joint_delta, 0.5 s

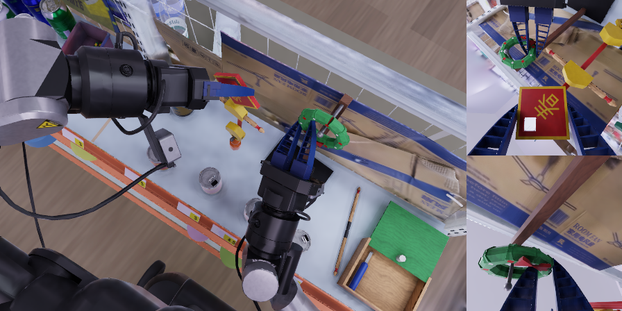R joints -33 -23 54 -119 -104 -57 -49, 459 13 285, 88 19 42, 10 80 -59, 18. L joints 25 114 62 -122 -60 -38 33, 421 137 364, 63 -60 -49, 11 70 -71, 65. Camera 201 4 843, 25 15 -96, 52 -85 0

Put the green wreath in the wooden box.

R508505509473497489472490 L500500500500500500500459
